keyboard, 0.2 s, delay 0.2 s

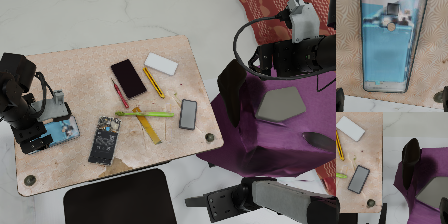R 289 407 298, -11 87 48, 96 -2 26, 98. L -264 651 188, -1 100 -3, 51 -2 -86, 97. Camera 728, 13 92 37, 99 -14 0

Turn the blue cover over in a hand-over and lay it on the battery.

L> f1
